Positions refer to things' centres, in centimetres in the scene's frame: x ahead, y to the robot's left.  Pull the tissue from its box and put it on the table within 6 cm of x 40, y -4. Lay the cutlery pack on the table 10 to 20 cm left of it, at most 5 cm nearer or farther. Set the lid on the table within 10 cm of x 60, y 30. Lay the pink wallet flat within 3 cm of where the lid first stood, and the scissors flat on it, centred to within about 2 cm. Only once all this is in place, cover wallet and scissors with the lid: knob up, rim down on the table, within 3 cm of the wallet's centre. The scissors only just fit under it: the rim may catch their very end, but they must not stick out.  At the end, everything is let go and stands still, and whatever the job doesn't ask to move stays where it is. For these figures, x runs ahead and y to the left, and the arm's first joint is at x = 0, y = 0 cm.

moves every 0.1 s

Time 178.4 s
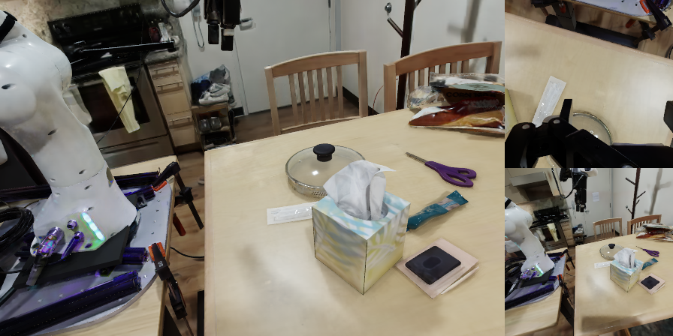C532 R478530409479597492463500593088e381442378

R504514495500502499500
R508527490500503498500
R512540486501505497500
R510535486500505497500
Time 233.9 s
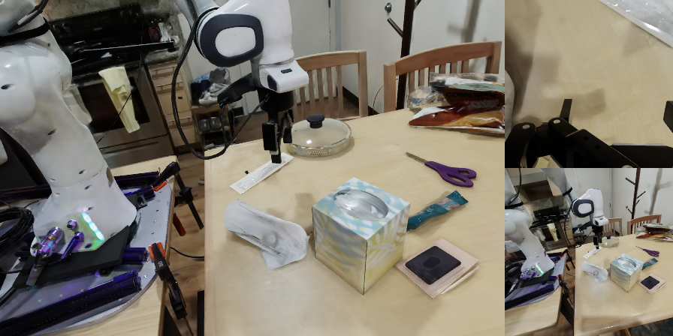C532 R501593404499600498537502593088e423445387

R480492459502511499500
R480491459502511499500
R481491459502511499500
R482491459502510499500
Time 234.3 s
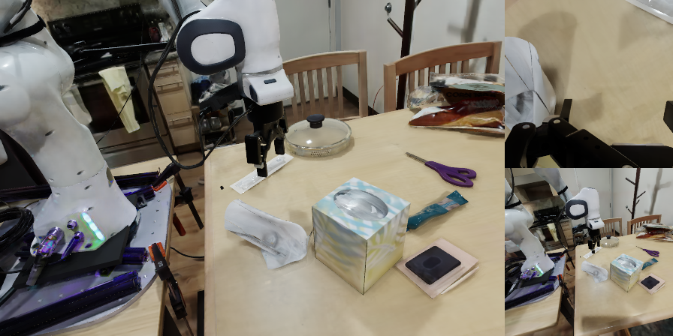C532 R494592391499600498548502588088e416443383

R482491458502510499500
R484492460501509499500
R489492470501505498500
R492493474501504498500
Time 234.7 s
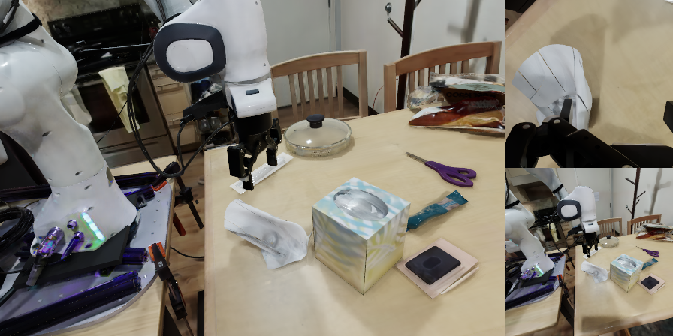C532 R489591380499600499557502582088e411442380

R493493477501503498500
R495494478501503499500
R496494479
R498494482500501499500
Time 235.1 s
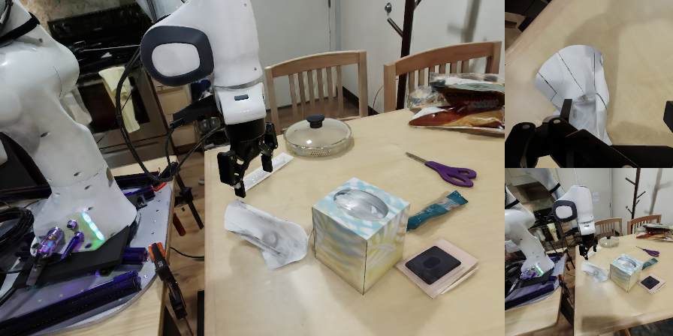C532 R486591375499600499560501580088e408441378

R499494484
R499494486500501499500
R500495487
R500495487
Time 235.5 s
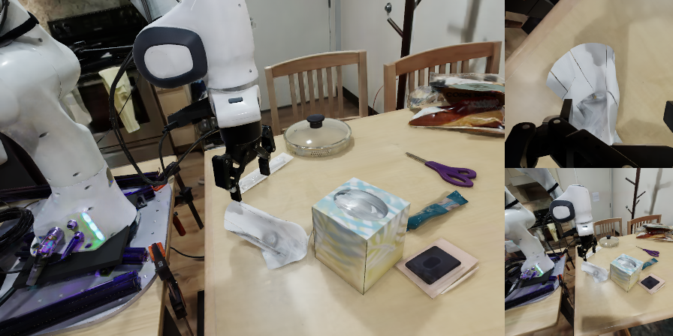C532 R484591371499600499562501579088e406441378

R500495487501501499500
R502495490
R503495492
R504495494
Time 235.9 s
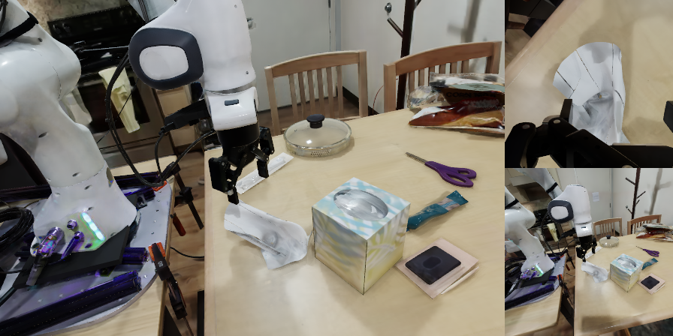C532 R483590370499600499563501578088e405441377

R504495495
R505496495
R504496496
R504497498
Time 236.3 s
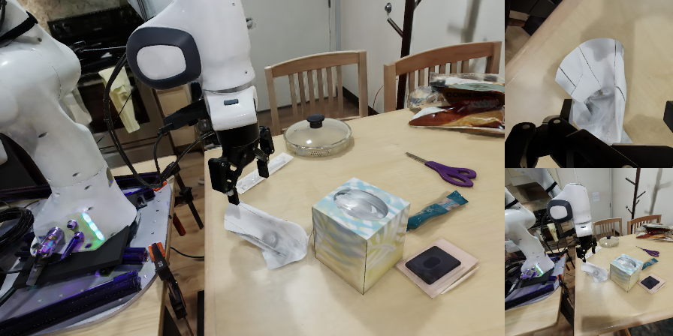C532 R484590369500600500562500578088e404441377

R503498500
R503499501
R502500501
R502500501
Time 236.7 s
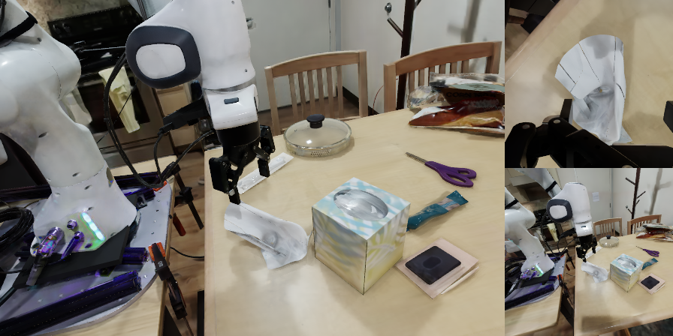C532 R484589368501600500562500578088e404441377

R501501502
hold
R499502501
R499502500
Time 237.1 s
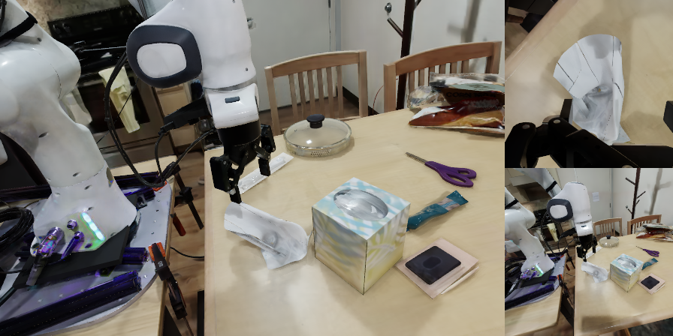C532 R485589369501600500562500579088e404441377

hold
hold
hold
hold
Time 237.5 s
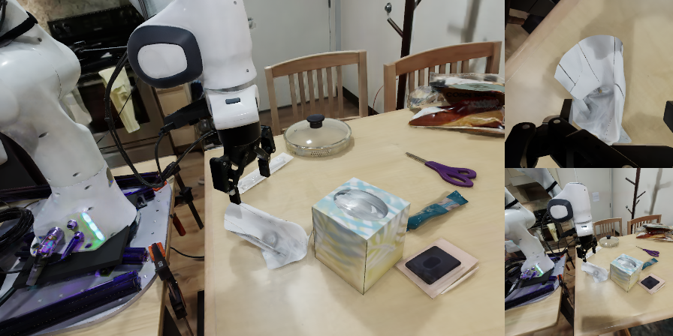C532 R484589368500600500562500578088e404441377

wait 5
R501501499
R503502497
R504504495
R505506493
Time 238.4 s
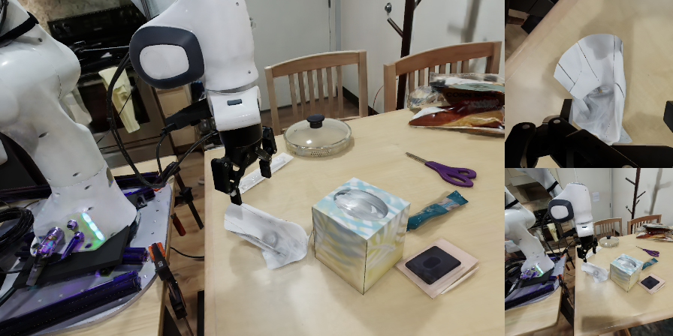C532 R485590368500600500562500578088e406441377

R506507492
R506506493
R507506493
R507506493
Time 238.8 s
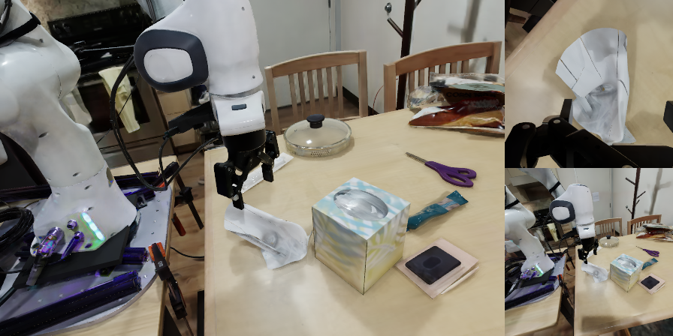C532 R486591366498600500563501578088e409441377

R508506492
R509507491
R509507491
R508507492
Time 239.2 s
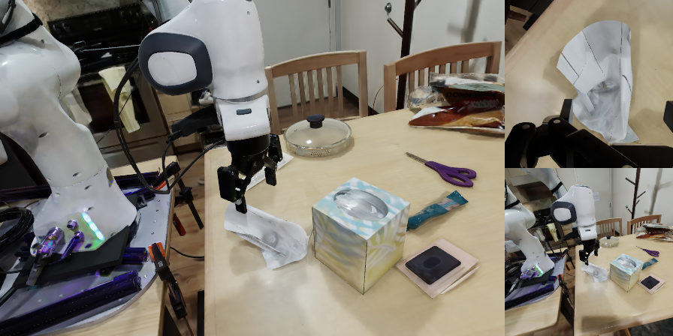C532 R487592365498600501563501578088e411442377

R508507492
R509507492
R509507491
R509508490
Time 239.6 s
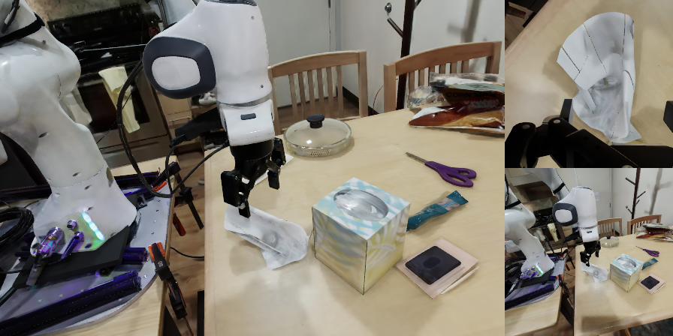C532 R488594363498600501562501578088e414442377

R509508490
R508507491
R508508492
R508508492
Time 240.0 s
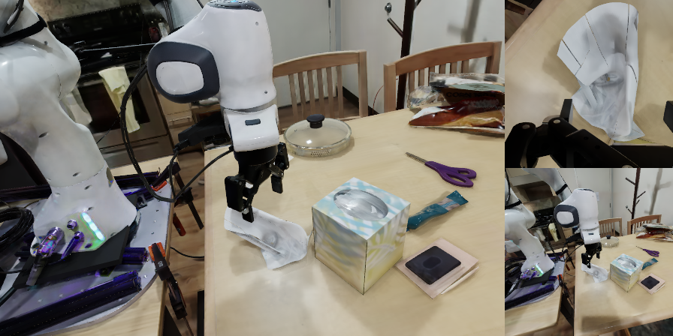C532 R490595362498600501562501578088e417443377

R508509491
R508510491
R508510490
R506509491
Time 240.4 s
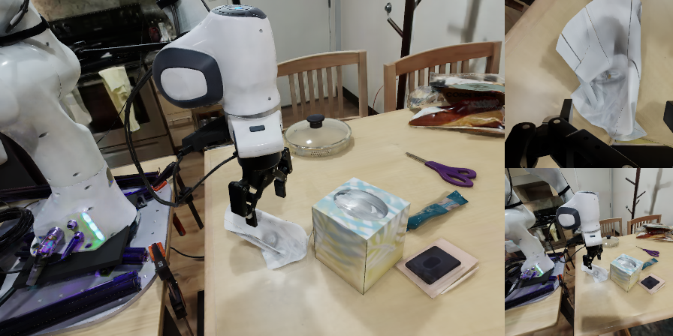C532 R491597361498600501562501578088e421444377

R506509492
R505510493
R505511493
R504512493
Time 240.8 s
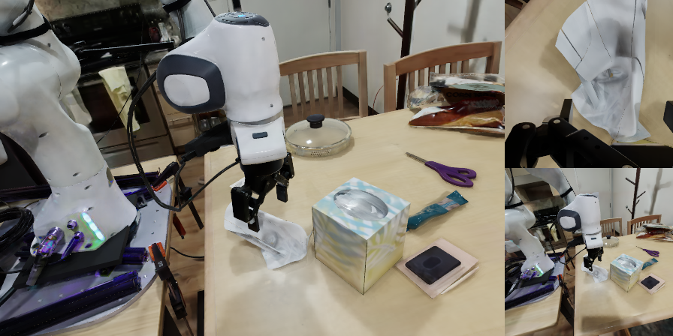C532 R491600360498600501562501578088e424445377

R505512494
R504510495
R505510496
R504510497
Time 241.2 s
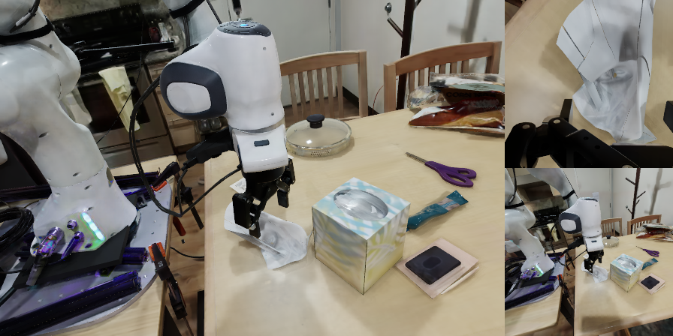C532 R491602359498600501563501578088e427446377

R504511497
R504512498
R504512497
R504510497
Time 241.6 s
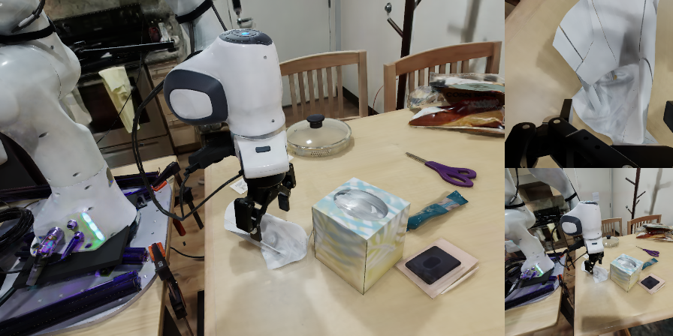C532 R492605359498600501562501578088e430447378

R504510496
R503510496
R503511497
R503512497
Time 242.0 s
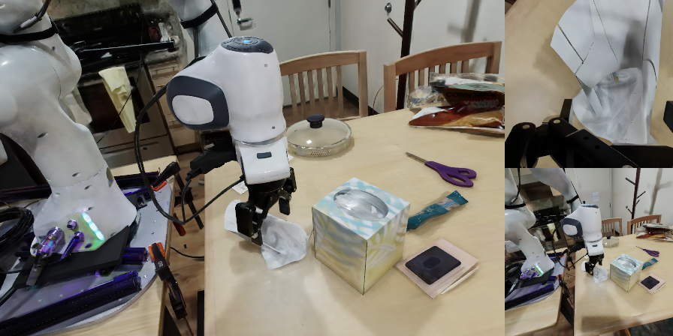C532 R491608359498600501562501578088e432449378

R503512497
R503510497
R503510496
R503510496
